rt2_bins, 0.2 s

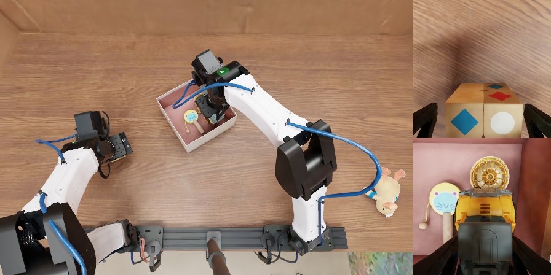R 399 8 84, 18 11 -98, 55 -84 1, 51. L 267 327 32, 27 13 -95, 43 -91 -1, 81. Camera 63 35 791, 31 -2 -95, 0 -100 2

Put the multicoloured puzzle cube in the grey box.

0 129 128 129 128 128 128 163 127 127 127 128 128 128 30
